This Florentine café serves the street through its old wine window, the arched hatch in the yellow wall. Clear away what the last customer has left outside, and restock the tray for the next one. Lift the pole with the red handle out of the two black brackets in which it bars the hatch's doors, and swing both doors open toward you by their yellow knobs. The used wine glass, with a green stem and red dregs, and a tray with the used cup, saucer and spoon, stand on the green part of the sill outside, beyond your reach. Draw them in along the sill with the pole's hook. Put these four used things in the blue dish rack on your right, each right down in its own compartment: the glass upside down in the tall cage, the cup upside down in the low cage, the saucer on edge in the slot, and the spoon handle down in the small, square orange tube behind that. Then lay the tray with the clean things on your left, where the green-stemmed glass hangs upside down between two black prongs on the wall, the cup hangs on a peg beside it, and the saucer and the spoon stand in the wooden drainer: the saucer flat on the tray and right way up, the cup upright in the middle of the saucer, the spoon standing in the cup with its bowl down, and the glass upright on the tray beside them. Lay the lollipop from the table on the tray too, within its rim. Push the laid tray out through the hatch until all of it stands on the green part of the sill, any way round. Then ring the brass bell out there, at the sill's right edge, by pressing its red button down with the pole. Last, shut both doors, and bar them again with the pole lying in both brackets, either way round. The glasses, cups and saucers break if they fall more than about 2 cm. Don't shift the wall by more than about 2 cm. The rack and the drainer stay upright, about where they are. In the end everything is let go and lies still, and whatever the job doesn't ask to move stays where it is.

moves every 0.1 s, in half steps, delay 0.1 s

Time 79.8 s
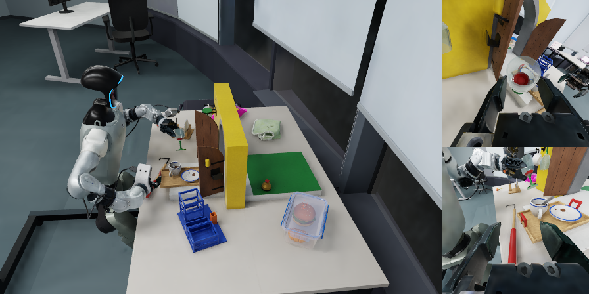C534 R432699498516516597596518481061e392663438 L454688547571514431441458431047e378691590

R547430512544510524500 L493478462452508500490
R547430509544508524500 L491478460455508500490
R545428511543508525500 L491476460455510500490
R547428509543508525500 L490476459452510500490
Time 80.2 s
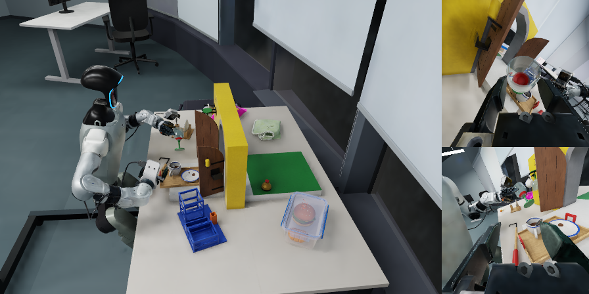C534 R439687500519495598592536484061e395665439 L453684542570495428440442446047e378697584

R545428511543508525500 L491476460452510500490
R547426509544508524500 L490472459452510500490
R533448507530506515500 L491482469469508500490
R520472500516504507500 L490480468466508500490
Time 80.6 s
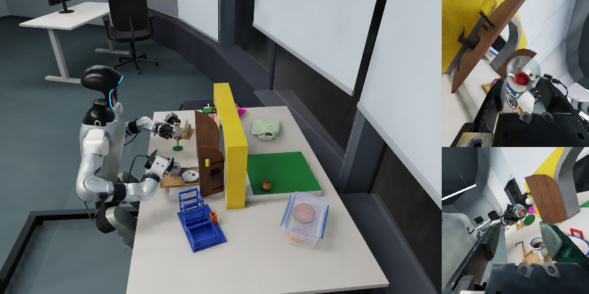C534 R446677503525476594585552491061e397667439 L453681537568477430439430463047e377701578

R510488499506502500500 L490478465462510499490
R508490497e494516503 L487474459453510499490
R508490497e493518501 L487474459453510499490
R506492497 L487480468467510499490
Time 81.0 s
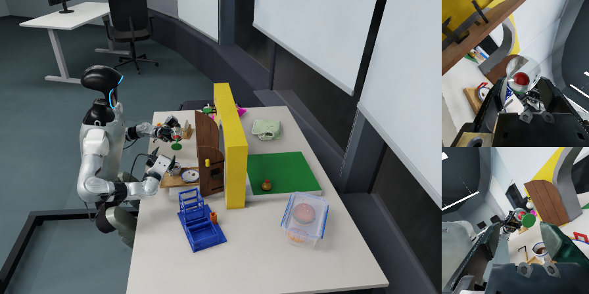C534 R446676502526473593584553492061e397669440 L453678533567462436438424480047e377704571

R504496499 L488482469470510499490
L488482469470510499490
L487478468467510499490
L487484473477510497490
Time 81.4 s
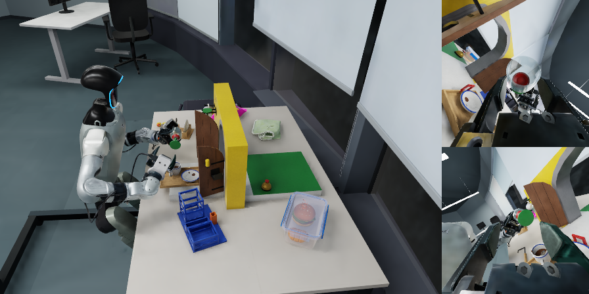C534 R447675502526473593585552491061e396670440 L453676530566453442438422493047e377705566

L487484473480508497490
L488482475477508497490
Re492514503 L488480472475508497490
Re492516503 L488482469476510499490
